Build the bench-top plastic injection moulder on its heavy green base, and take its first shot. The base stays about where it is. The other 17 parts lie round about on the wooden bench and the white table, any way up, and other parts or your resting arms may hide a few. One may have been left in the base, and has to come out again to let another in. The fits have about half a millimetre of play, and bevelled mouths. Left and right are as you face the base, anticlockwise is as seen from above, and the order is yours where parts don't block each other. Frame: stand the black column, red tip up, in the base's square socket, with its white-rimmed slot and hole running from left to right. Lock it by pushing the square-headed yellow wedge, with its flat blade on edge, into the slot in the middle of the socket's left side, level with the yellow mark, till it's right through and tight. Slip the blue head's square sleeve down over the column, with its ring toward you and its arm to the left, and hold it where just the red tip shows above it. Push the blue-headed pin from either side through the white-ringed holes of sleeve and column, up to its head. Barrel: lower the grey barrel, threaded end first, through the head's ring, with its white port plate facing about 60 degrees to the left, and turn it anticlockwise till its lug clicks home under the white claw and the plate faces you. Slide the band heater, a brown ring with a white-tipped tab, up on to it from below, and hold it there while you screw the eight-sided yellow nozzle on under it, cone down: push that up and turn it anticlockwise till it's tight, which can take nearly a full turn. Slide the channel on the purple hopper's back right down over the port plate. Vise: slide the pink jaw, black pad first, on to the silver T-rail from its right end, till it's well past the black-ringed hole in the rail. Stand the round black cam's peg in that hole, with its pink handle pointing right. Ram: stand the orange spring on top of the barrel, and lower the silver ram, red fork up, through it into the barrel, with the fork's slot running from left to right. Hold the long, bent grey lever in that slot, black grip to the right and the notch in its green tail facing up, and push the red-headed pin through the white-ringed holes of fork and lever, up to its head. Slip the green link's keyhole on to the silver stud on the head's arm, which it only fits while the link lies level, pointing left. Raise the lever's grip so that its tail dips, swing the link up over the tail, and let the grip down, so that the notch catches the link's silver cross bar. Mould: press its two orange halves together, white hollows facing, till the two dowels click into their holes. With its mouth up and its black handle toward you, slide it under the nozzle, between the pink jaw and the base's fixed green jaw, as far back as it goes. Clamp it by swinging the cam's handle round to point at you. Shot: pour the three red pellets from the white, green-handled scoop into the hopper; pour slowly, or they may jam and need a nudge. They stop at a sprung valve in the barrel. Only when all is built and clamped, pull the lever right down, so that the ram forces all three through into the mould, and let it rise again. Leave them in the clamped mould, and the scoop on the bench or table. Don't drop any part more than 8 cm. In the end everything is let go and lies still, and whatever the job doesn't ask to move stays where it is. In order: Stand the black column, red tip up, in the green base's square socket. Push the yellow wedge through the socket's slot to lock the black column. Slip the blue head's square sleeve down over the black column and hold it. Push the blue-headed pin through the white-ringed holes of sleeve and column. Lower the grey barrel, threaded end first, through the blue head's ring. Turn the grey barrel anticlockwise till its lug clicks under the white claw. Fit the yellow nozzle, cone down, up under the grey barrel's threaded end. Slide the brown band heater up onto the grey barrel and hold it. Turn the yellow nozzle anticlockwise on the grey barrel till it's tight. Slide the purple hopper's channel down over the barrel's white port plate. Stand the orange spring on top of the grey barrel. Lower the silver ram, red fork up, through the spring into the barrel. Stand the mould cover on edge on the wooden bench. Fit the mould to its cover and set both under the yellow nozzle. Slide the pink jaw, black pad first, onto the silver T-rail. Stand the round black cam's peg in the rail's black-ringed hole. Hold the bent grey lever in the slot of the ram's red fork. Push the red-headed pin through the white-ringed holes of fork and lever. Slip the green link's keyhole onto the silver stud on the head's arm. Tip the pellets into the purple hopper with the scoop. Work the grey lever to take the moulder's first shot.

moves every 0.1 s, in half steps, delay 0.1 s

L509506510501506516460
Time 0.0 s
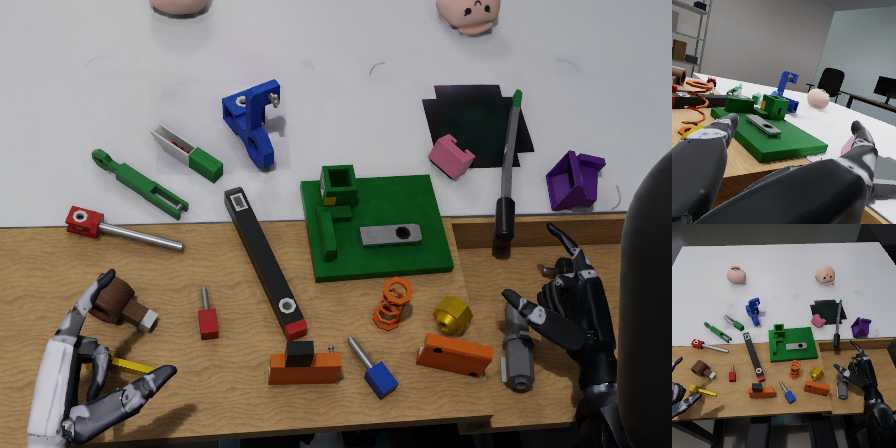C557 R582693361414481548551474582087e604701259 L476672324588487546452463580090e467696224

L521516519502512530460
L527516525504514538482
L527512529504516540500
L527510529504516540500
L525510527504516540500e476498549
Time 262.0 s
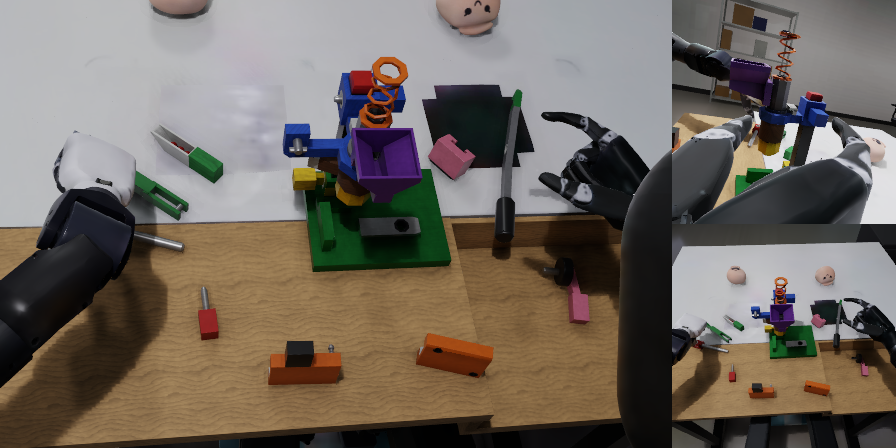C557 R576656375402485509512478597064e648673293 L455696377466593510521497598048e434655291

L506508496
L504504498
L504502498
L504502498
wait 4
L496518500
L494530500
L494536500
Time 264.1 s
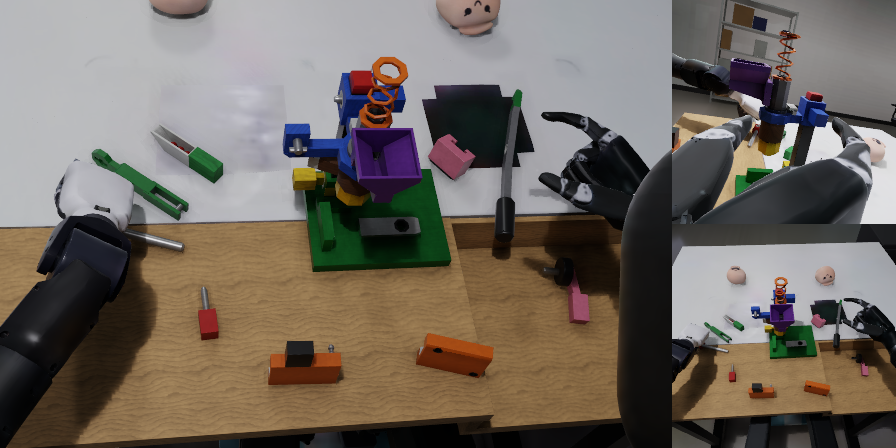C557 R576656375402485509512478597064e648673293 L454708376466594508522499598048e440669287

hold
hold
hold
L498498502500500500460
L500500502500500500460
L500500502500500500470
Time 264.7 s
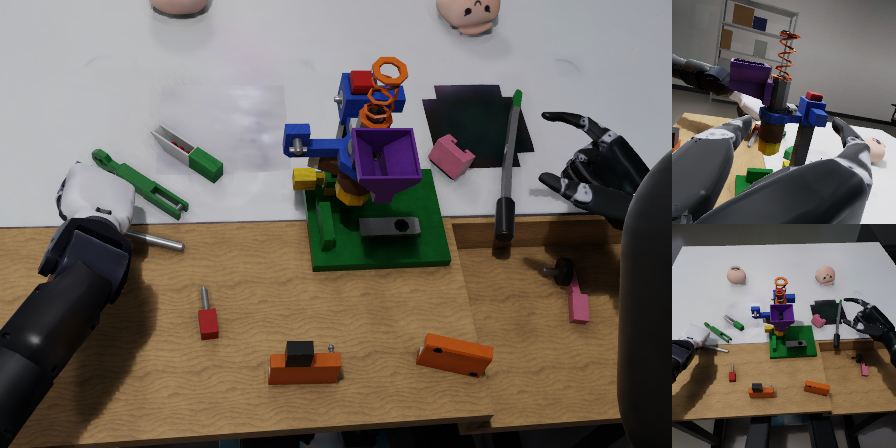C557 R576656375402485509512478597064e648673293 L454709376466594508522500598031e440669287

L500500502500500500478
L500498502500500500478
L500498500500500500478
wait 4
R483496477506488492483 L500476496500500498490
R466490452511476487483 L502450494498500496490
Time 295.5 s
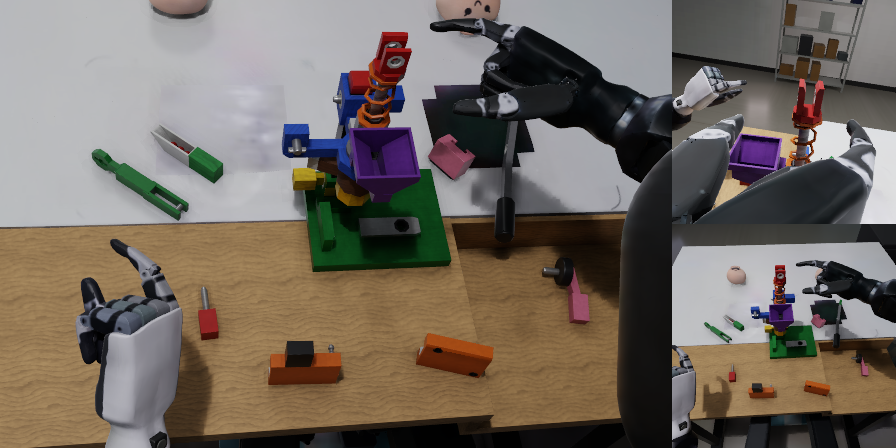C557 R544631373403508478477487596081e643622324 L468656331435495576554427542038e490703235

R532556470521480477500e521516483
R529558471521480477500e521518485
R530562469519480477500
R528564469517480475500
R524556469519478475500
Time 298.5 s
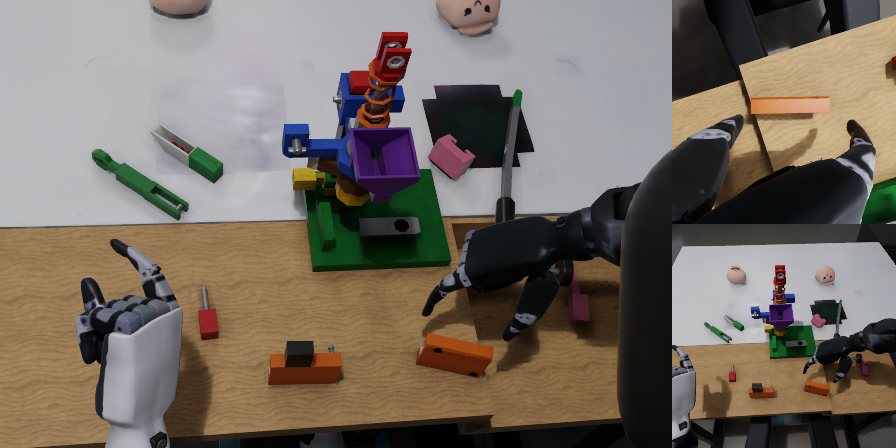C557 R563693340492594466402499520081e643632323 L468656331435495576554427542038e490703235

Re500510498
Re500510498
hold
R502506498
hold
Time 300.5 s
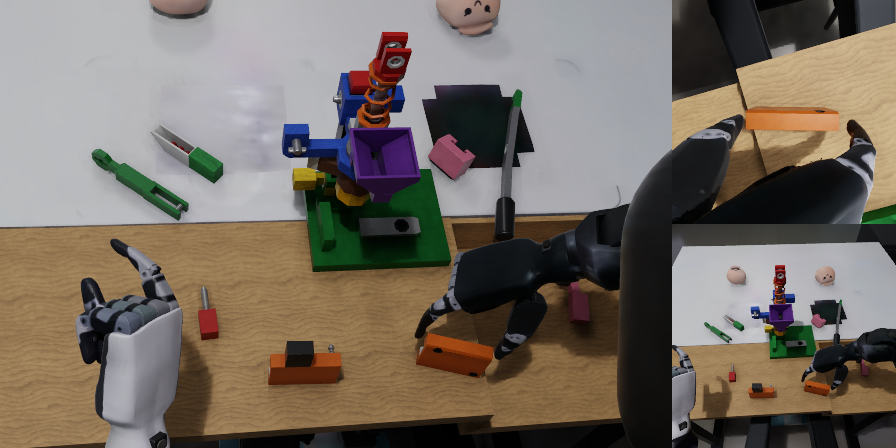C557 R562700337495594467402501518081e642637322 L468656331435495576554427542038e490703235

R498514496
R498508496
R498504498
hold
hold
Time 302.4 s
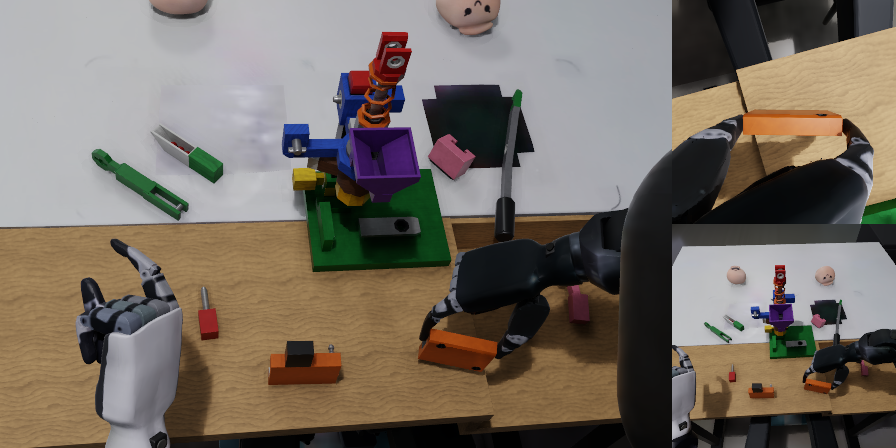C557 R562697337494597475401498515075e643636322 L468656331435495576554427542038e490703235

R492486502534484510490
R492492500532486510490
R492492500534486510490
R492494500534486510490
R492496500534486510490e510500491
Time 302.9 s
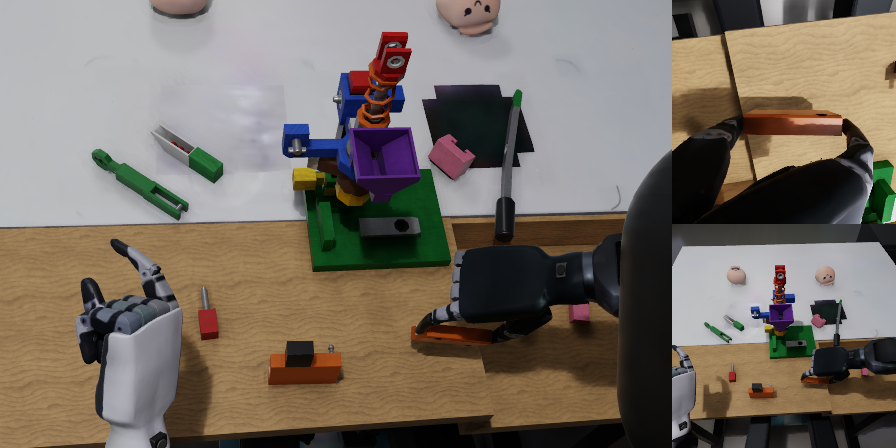C557 R560696339489599506401489499075e647637319 L468656331435495576554427542038e490703235

R492498498534486510490e510502491
R492498498534486510490
R492498502533486512490
R494506498532486510490
R494508496532486508490
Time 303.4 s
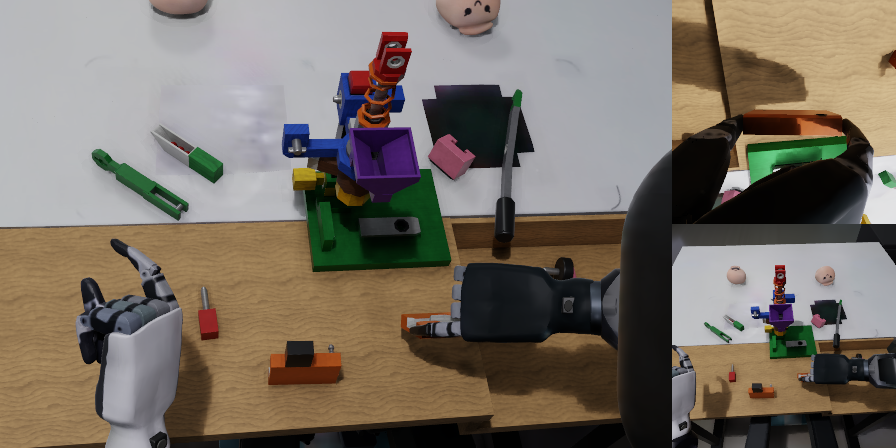C557 R558696340479591535403485481075e649640316 L468656331435495576554427542038e490703235

R492508496532486510490
R490510496532486510490
R492514496530488509490
R492514494530488509490
R492514496532488510490
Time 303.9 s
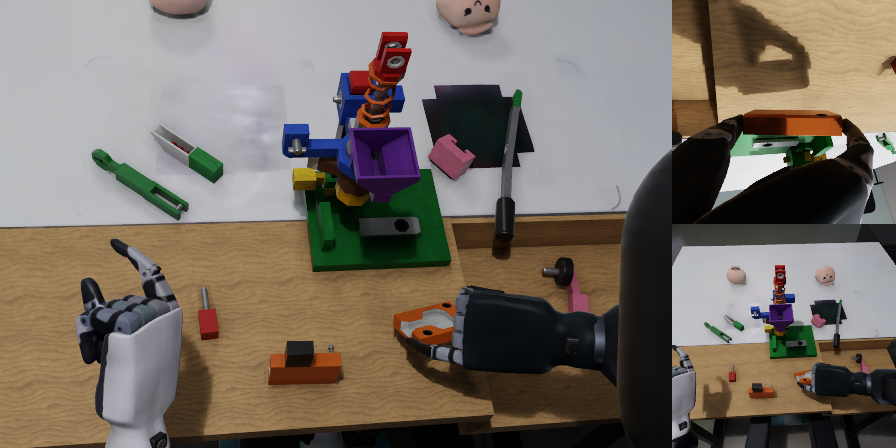C557 R557698340468577555407487466075e651645312 L468656331435495576554427542038e490703235

R492514496532486510490
R492514496532486510490
R492512496532488510490
R490512496532488510490
R490516496532488508490e496554464
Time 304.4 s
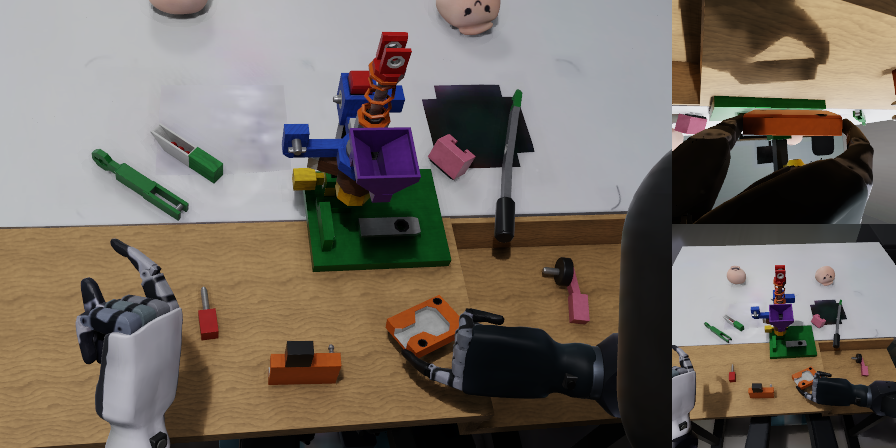C557 R555701340455552572414495450075e651653307 L468656331435495576554427542038e490703235

R490522498532488508490e494560458
R494530492516494507490
R497532488
R496516496
R494506502e495530476
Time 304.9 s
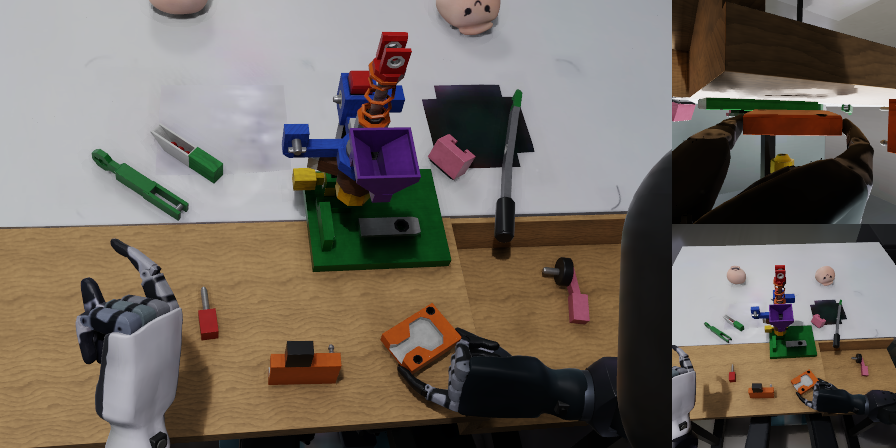C557 R555708339449539577417502444075e650663301 L468656331435495576554427542038e490703235

R494506504e495532472
R496516496
R497518490
R496502498
R496494502e498508492
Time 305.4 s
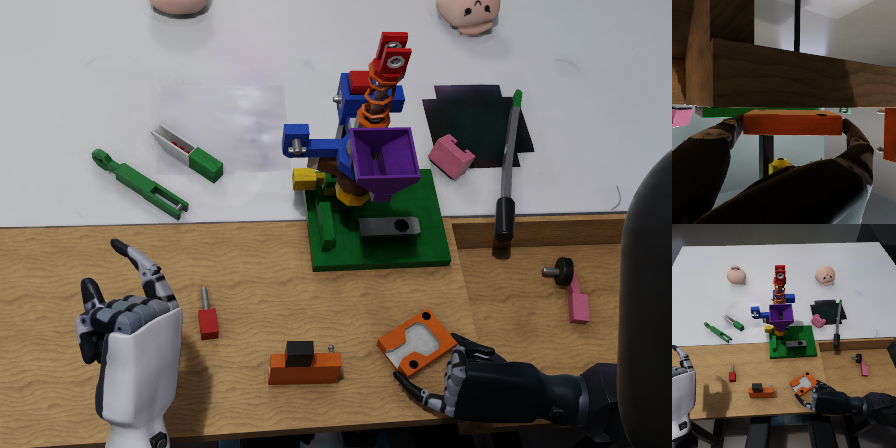C557 R555711339448538577417501444075e649668297 L468656331435495576554427542038e490703235

R496492504e498508494
R496494502
R496496500
R498494504
R498494502
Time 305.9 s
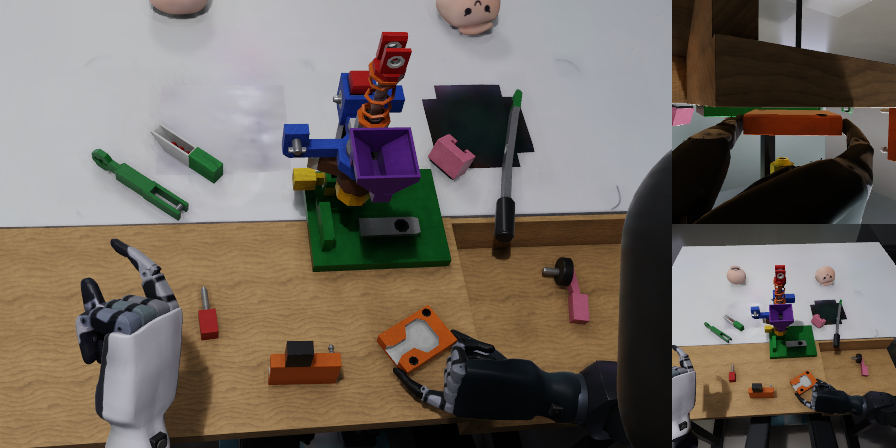C557 R555710340448537577417501444075e649669296 L468656331435495576554427542038e490703235

hold
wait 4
R500504500
R500510498
R500514496500498498490
R500516494
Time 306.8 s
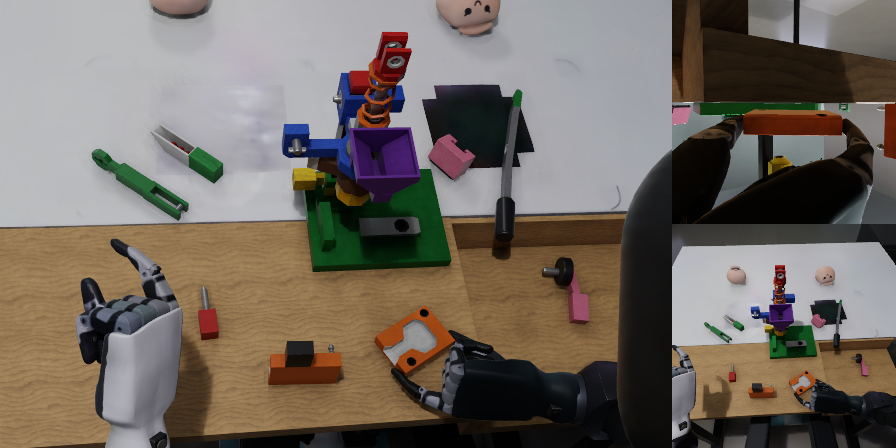C557 R554710339448537577417500444075e649669296 L468656331435495576554427542038e490703235

R500512496e497516484
R500506498e497516484
R500506494
R500508492
R500504498
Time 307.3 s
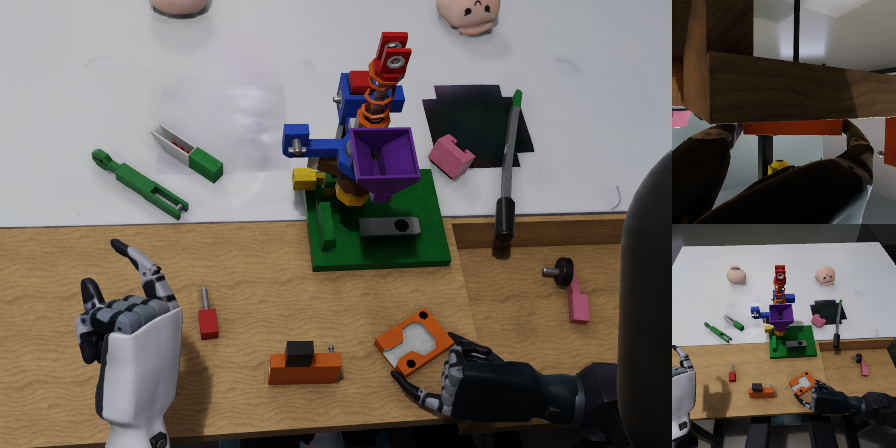C557 R554712340448537577418501443075e648671294 L468656331435495576554427542038e490703235

hold
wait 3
R500500500500500500516
R500500502500500500516
R500500502500500500513
hold
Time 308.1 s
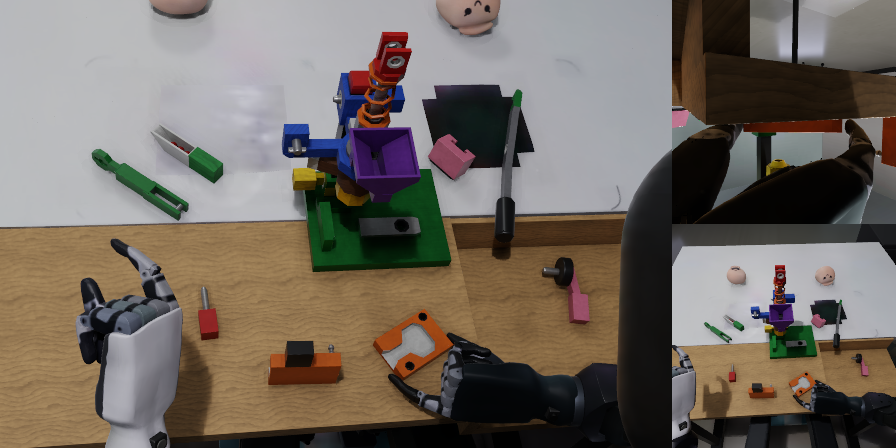C557 R554712339447537577418501443080e648671294 L468656331435495576554427542038e490703235

hold
hold
R511484487
R519470473
R530460463500502502500
R540462466
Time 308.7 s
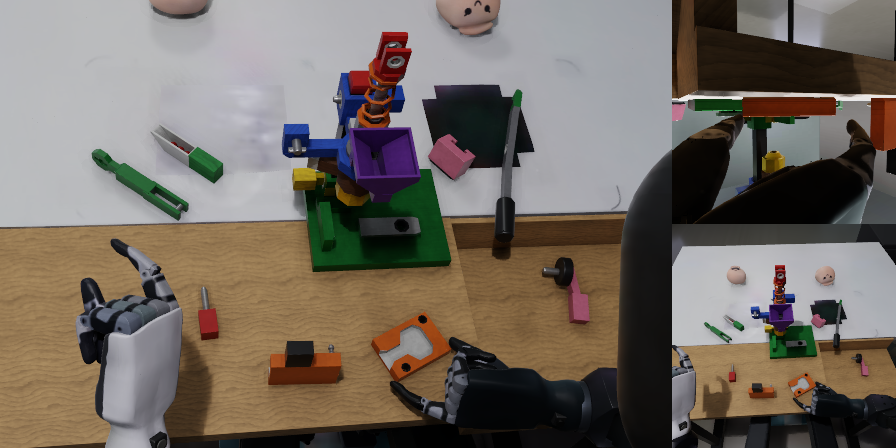C557 R554708336446536576419500442081e651670293 L468656331435495576554427542038e490703235

R547452482490508509500
R552444503481512519500
R553442515479514523500e538478462
R553444517481514523500e534482460
R550450510479514523500
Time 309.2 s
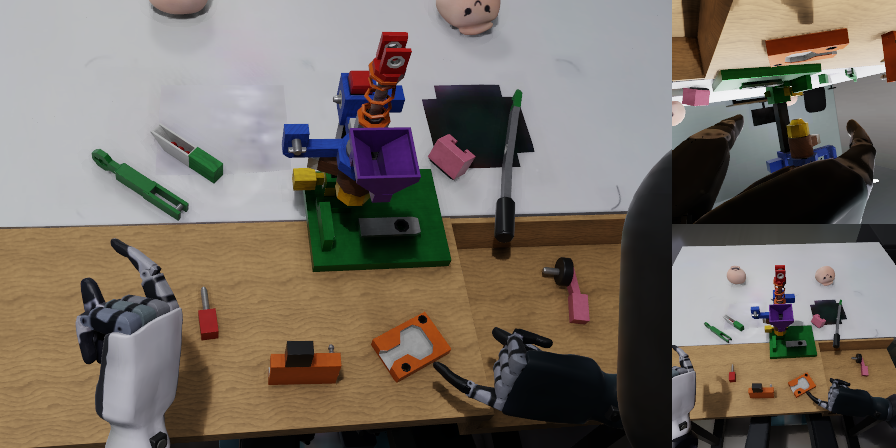C557 R564693336446536576416482449081e660664286 L468656331435495576554427542039e490703235

R550454508477512523500
R549448514479512525500
R549444518481512525500e524482467
R549446516481512525500e522486465
R548452510479512527500
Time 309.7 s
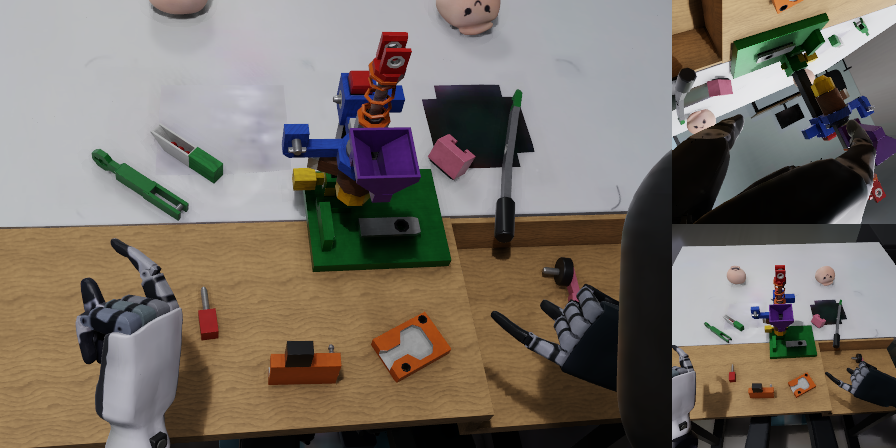C557 R575678340445536576419454463081e665659280 L468656331435495576554427542039e490703235

R530478502485508515500
R514494501496502504500
R504502498
hold
hold
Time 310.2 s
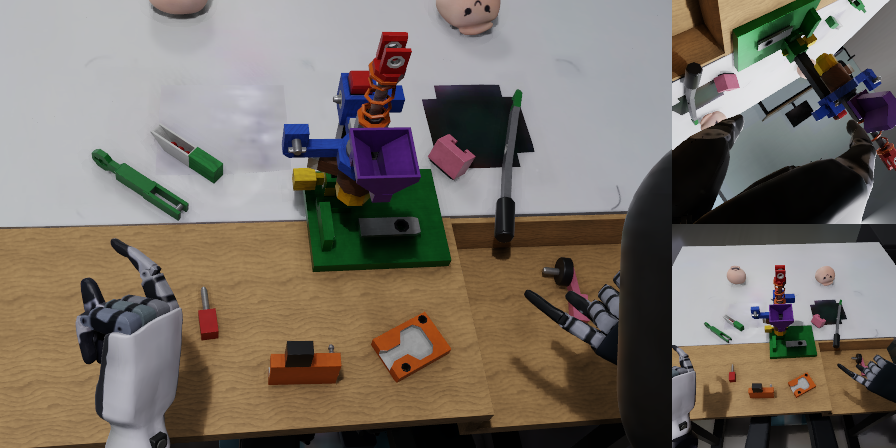C557 R579674340444536575423444469081e668657277 L468656331435495576554427542039e490703235

hold
L508498504498502500500e494500502
L525494513496512502500e480500505
L551492527494522506500e455498512
L576488536492532510500e431494521
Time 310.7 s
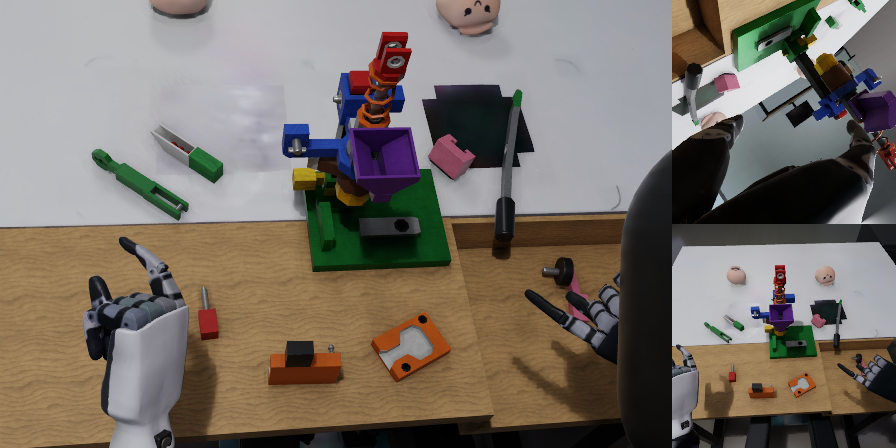C557 R579674340444536575423444470081e668657277 L471657333438497578556428542039e488703235

L598492537485542515500e409488527
L613502528481548523500e392480533
L621520514477548529500e382470536
L618542498470548535500e376458540
L605564479466546542500e374448542
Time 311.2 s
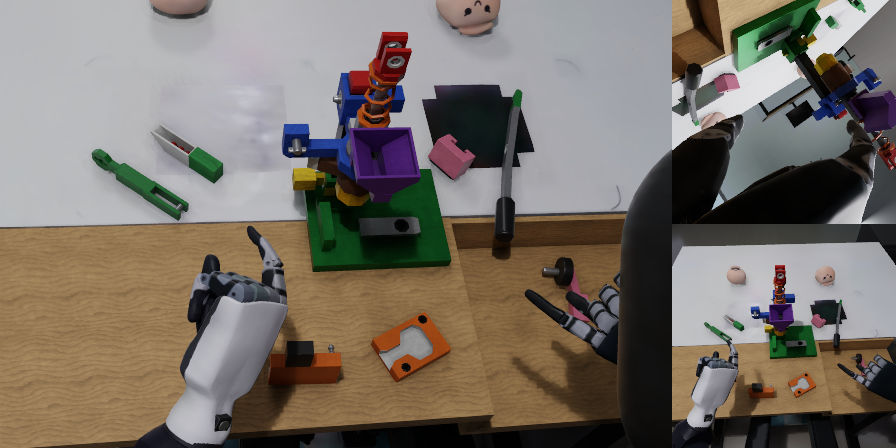C557 R579673340444536575423444470081e668657277 L498661339470508595577443529039e468699241

L582580464466542548500e378438540
L557592451465536550500e386432536
L529596443467530550500e398428533
L505590442470524547500e413430528
L489578447474518543500e429436522
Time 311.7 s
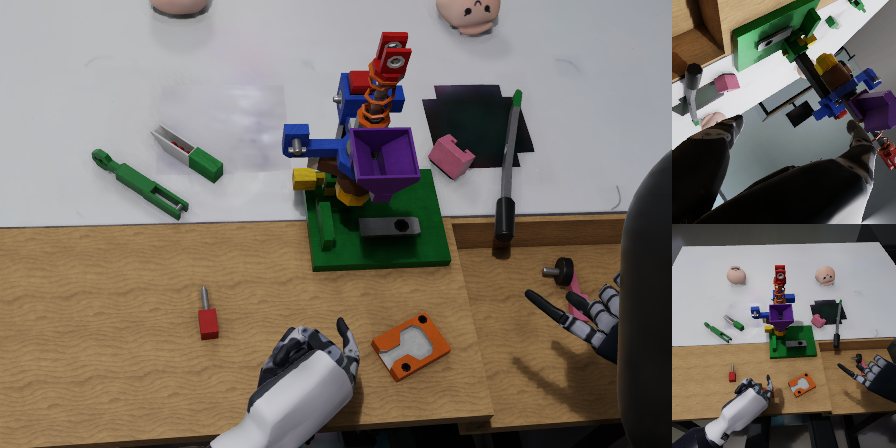C557 R579673340444536575423444470081e668657277 L516680330494530595596477514039e446688248

L480558457482512533500e447448517
L481532475491508522500e465464510
L486512491495504512500e482482505
L492502500
hold
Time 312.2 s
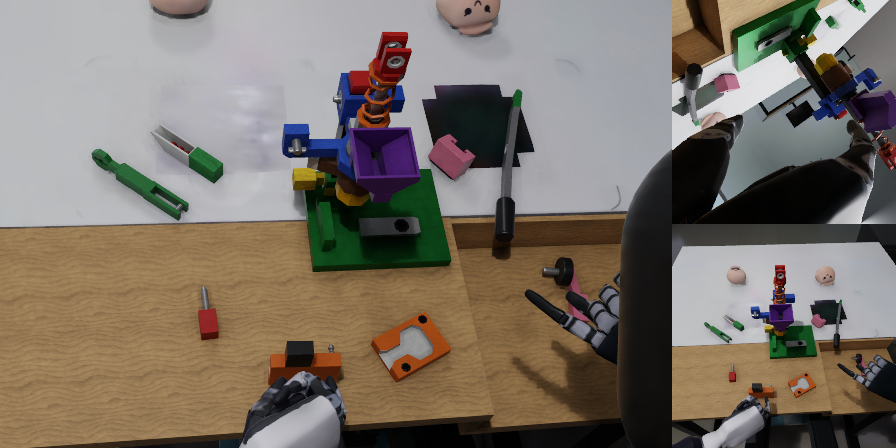C557 R579673340444536575423444470081e668657277 L515693321495542591600500505039e436679251

hold
hold
L497508512500500500512
L497514524500498500512
L497516528500500498508
L501508522e488482535
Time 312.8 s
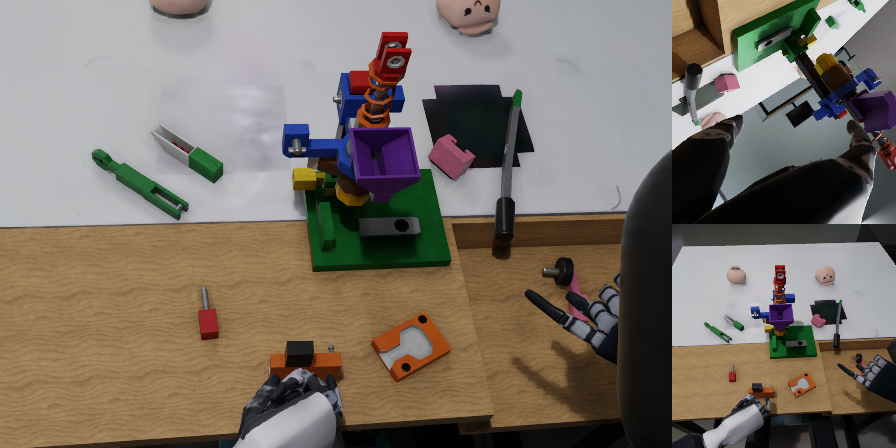C557 R579673340444536575423444470081e668657277 L514695323494543590600502505046e435678253

L501504520e486480539
L497502520
L493500524
L497502520
L499502518e497492522
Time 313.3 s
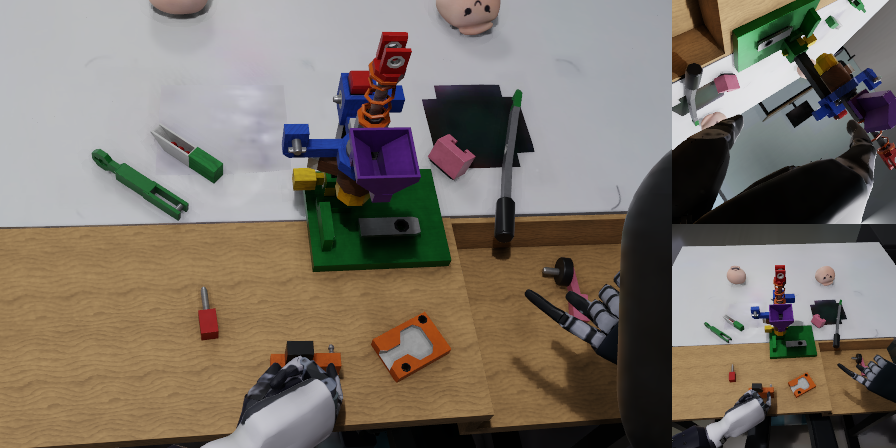C557 R579673340444536575423444470081e668657277 L514697327495543590600501505047e434676258

L503502514e497490524
L501498510
L498496508
L498496504
hold
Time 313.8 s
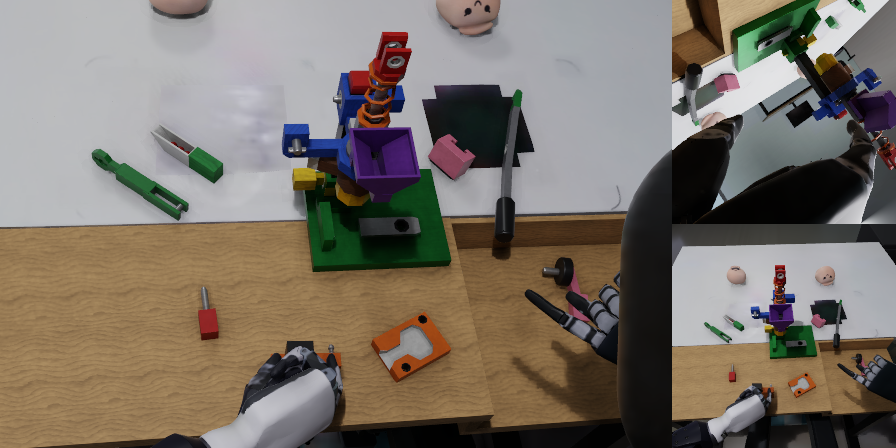C557 R579673340444536575423444470081e668657277 L515697329496542591600501504047e434675261

hold
hold
L500500500500500500460
L500502500500500500460
L500500500500500500472
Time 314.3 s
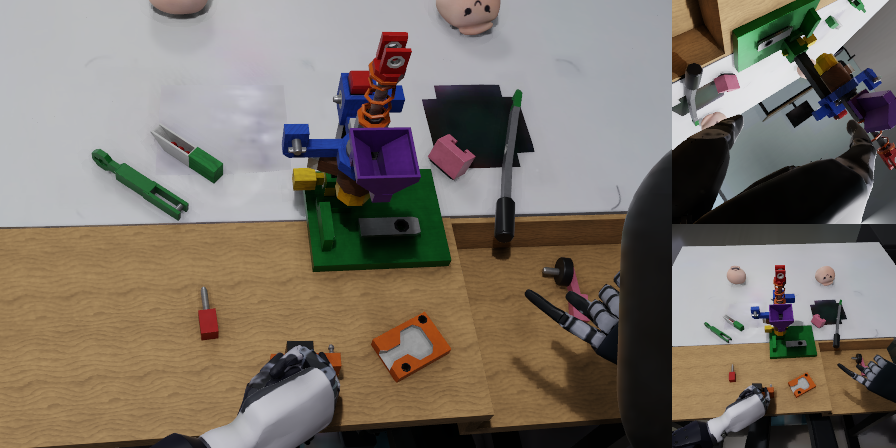C557 R579673340444536575423444470081e668657277 L514696329496542591600500504030e434675261

L500500500500500500479
L500500500500500500479
L500500500500500500479
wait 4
L500474502498500500490
L500448502496498498490
L504452506484498493490
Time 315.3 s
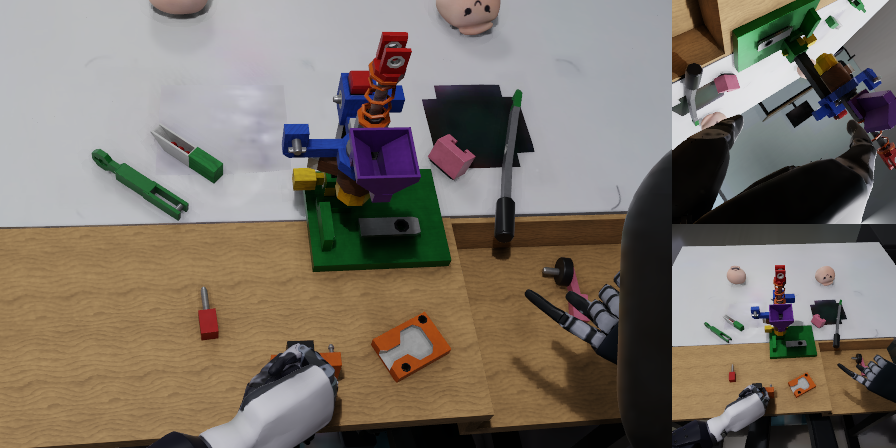C557 R579673340444536575423444470081e668657277 L514695329495545589600500506027e433674263

L505464514477498487490e488466547
L503480520473496485490e490464550
L501480526475496485490
L503484524475496485490
L503488522473494487490
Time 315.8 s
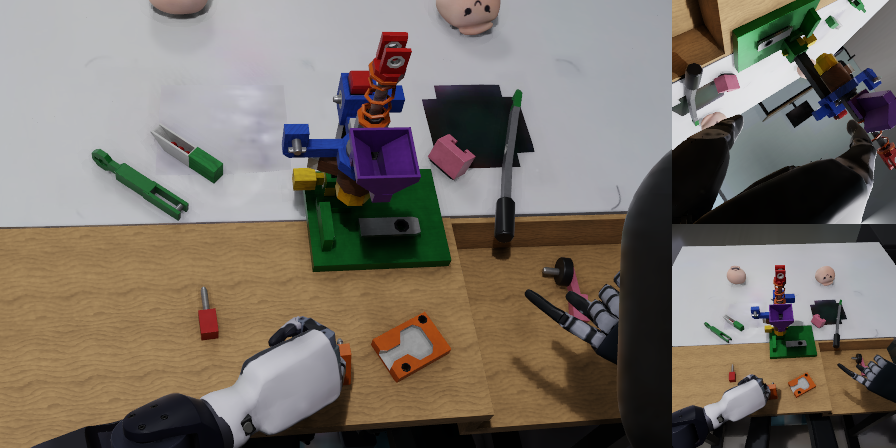C557 R579673340444536575423444470081e668657277 L516691330500567574599489510027e431668271

L501490524471494487490
L505490522471494485490e498472540
L505492522473494487490e500472538
L503490526475494487490
L503494524471494487490
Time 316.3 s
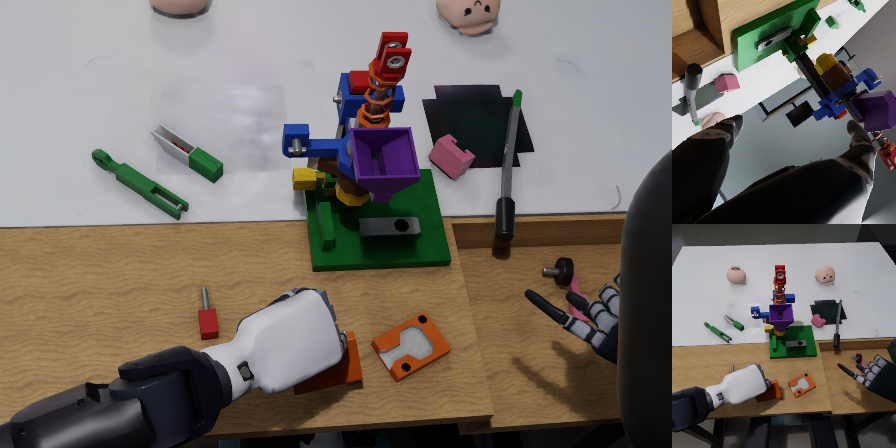C557 R579673340444536575423444470081e668657277 L516691334507585552596480520027e431663278

L505500520469494486490
L507498520471494487490
L509502518471494487490
L511504519471494487490
L513506519469496484490e510484533
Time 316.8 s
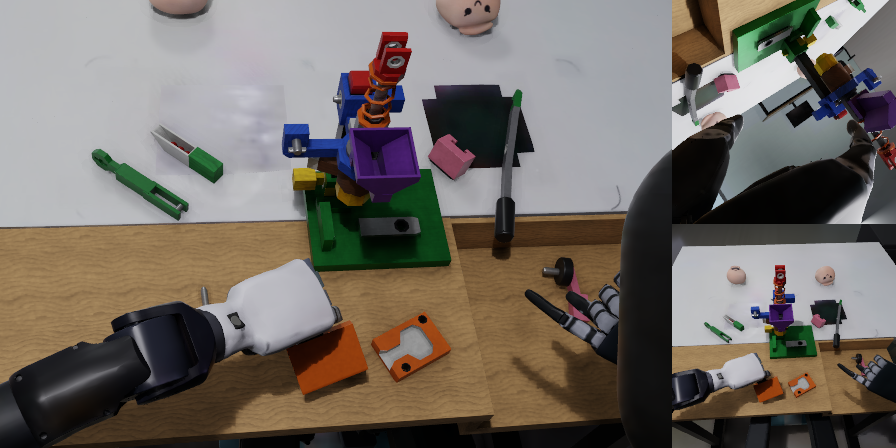C557 R579673340444536575423444470081e668657277 L516693338515596525591477534027e432660284

L513508519469496484490e510482535
L513504523471496487490
L515506521471496487490
L519508517469496486490
L521516517467494486490
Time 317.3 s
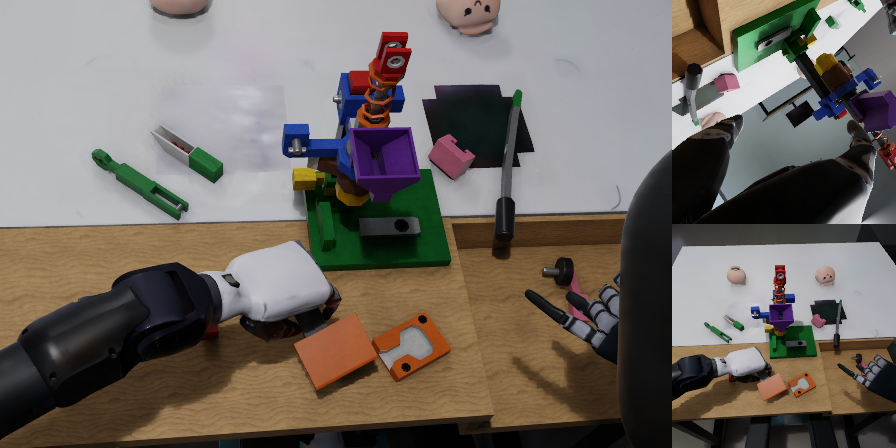C557 R579673340444536575423444470082e668657277 L517696341526597497586478546027e435659290

L525520517467494486490
L537520522467496488490
L549518524466498490490e549502553
L567502523478504499490e557496563
L573488520492508506490
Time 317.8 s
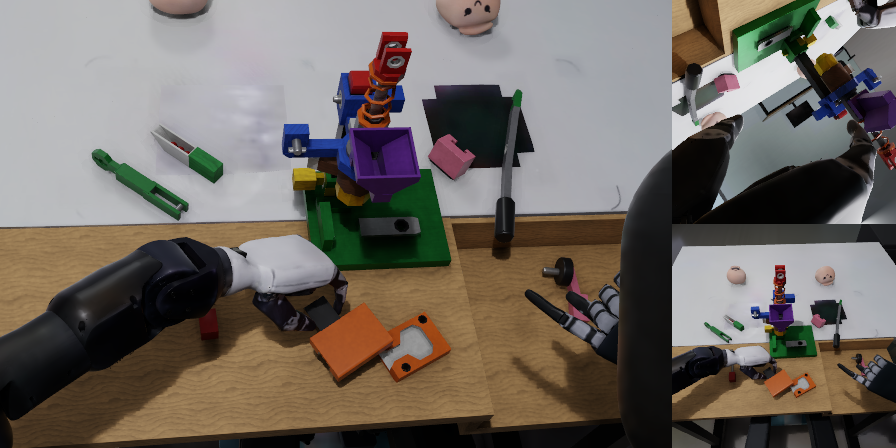C557 R579673340444536575423444470082e668657277 L522703346534589471581488557027e443660297

L573476516496510504490
L564480511498508504490
L546486508
L538494504500506502490
L530500502500506504490
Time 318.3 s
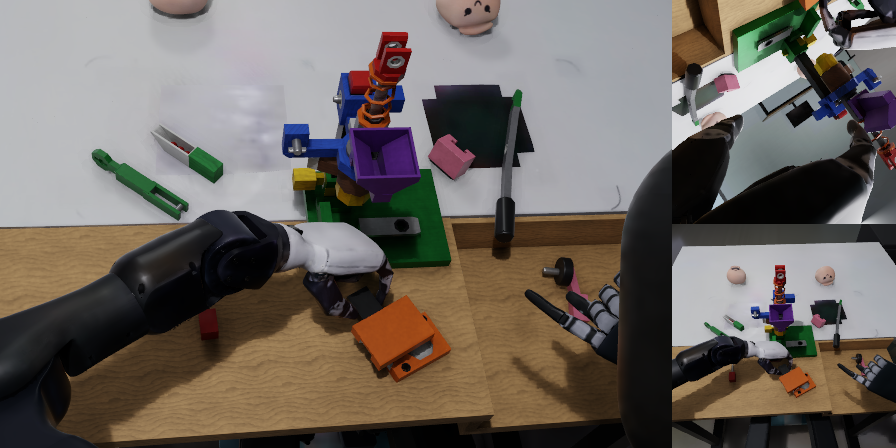C557 R579673340444536575423444470082e668657277 L534700349529589466584493554027e452659307

L528502501
L526500501502504502490
L524502501
L522504501502502504490
L522504501
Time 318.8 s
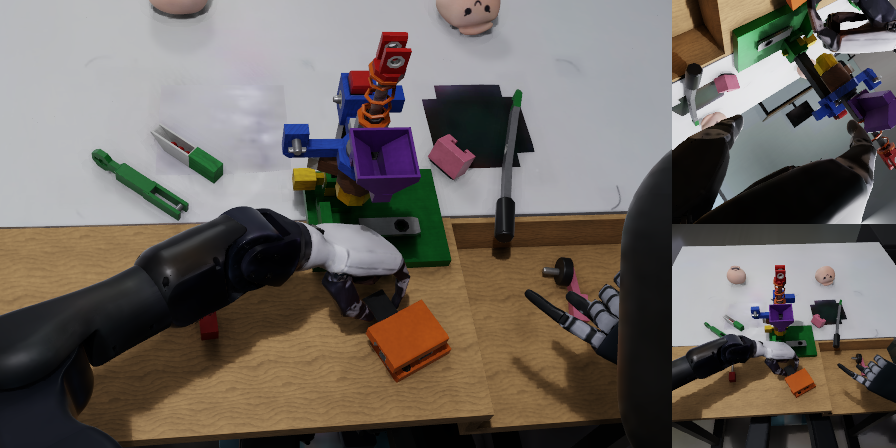C557 R579673340444536575423444470082e668657277 L539701349526590464585496552027e456659309

L518500501502504502490
L512498501
L506498500
L504498500
L504498498
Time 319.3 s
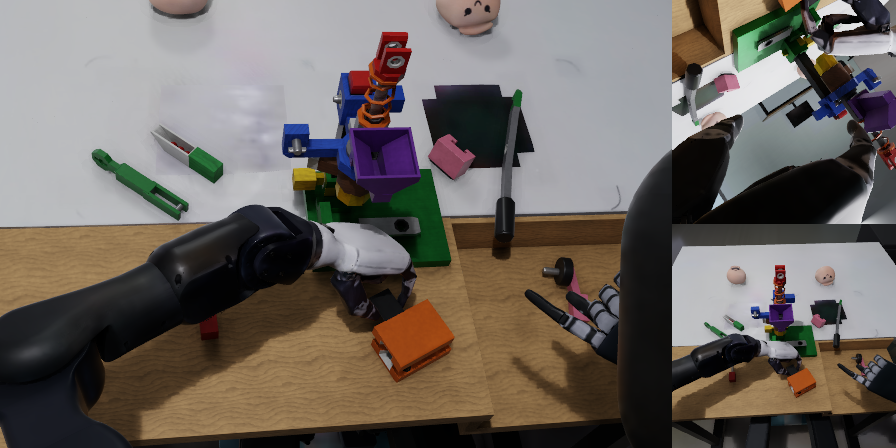C557 R579673340444536575423444470082e668657277 L540702349524590464585498552027e458659310

L504500498
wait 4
L502498500
L506498500500498498490
L504498500
hold
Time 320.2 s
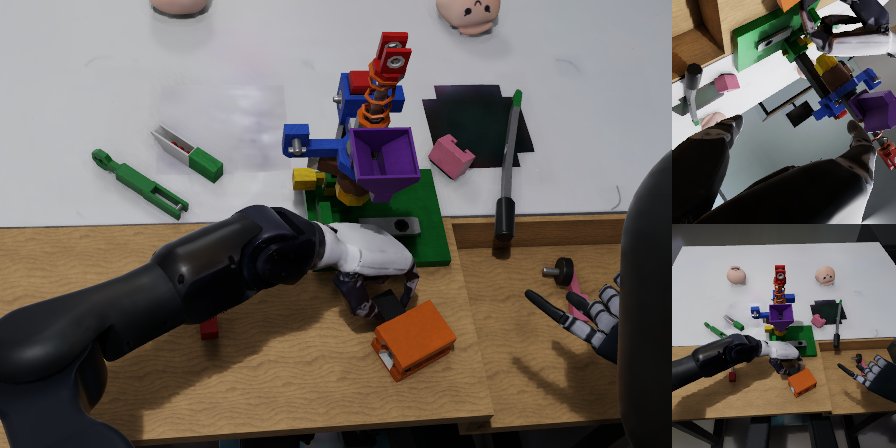C557 R579673340444536575423444470082e668657277 L541702349524590465586497551027e459659311

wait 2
L502504500
L502506502502498502490
L502508504
L502508502
L502512502
L502514500
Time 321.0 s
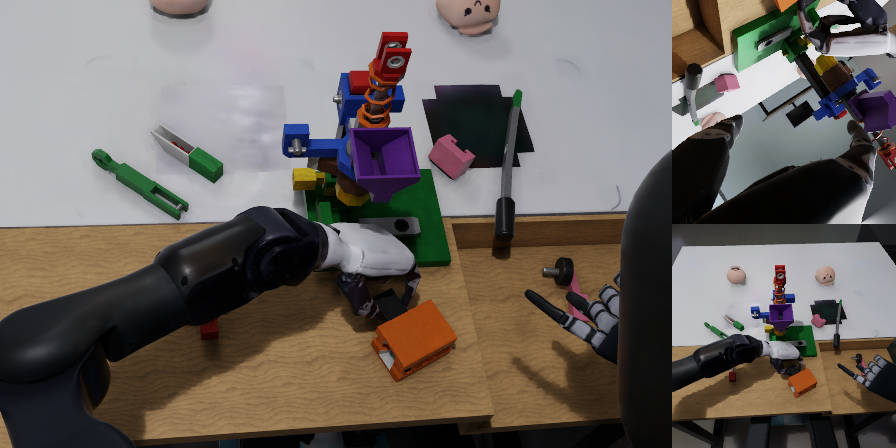C557 R579673340444536575423444470082e668657277 L542703350523591466585497552027e459660311

L500512500
L498512500
L498510500
hold
hold
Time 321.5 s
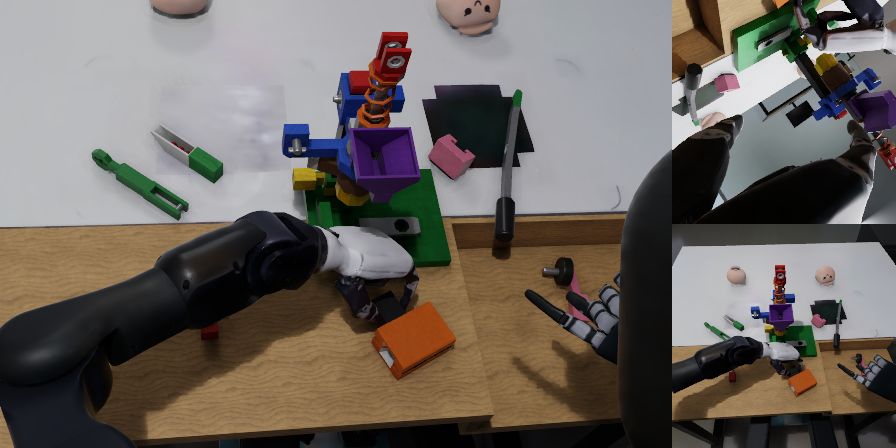C557 R579673340444536575423444470082e668657277 L541704350524591466585497552027e460661310

hold
L498498502
L496498502
L498498498
L500498492
L502498498
L504500504
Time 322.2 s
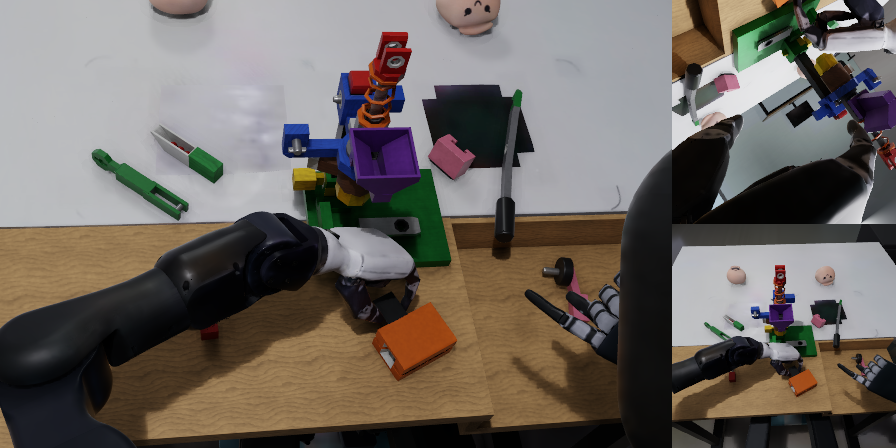C557 R579673340444536575423444470082e668657277 L542704349524591466585497552027e460661310

L500502506
L498502500
L496502500
hold
L496500502
L496500502
hold
R482510499486506495460
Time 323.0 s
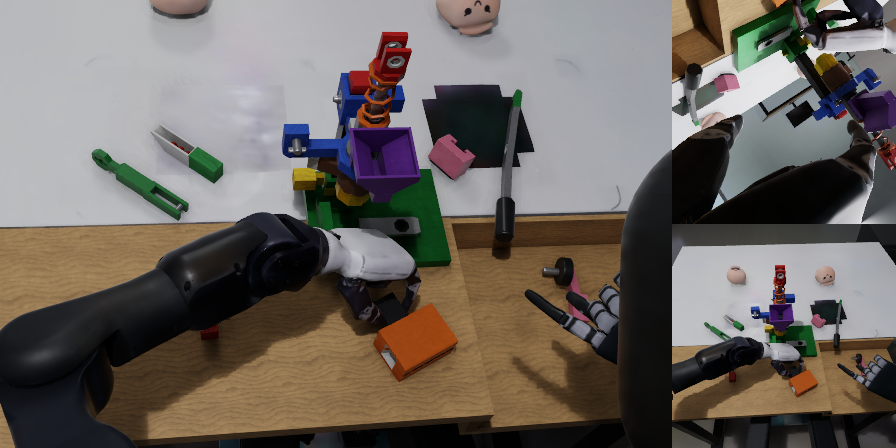C557 R579673340444536575423444470082e667657277 L542705349524591466585497552027e460661310

R466520498472510493460
R454522496466510492460
R452520500468510492460
R450520499468508492468
R450520499468508492494
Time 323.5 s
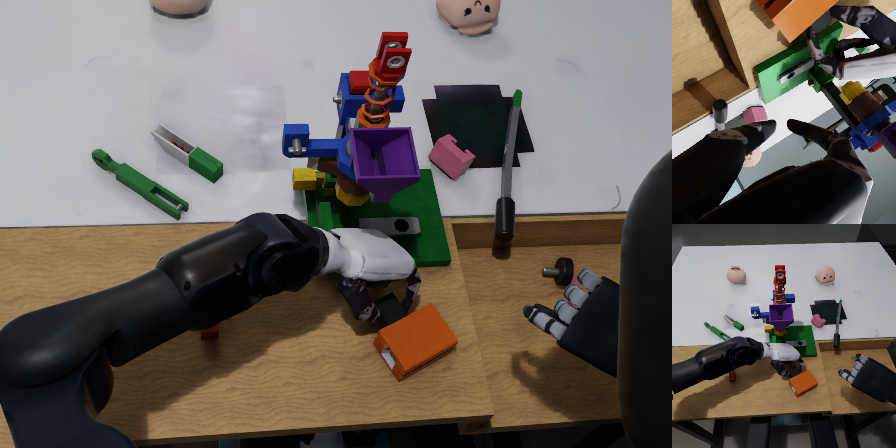C557 R573681341456559568416446493004e665660280 L542705349524591466585497552027e460661310

R450518501470508493500
R448516501470508493500
R448514503470508493500
R446512505472510493500e442542541
R446510505470510493500e434544541
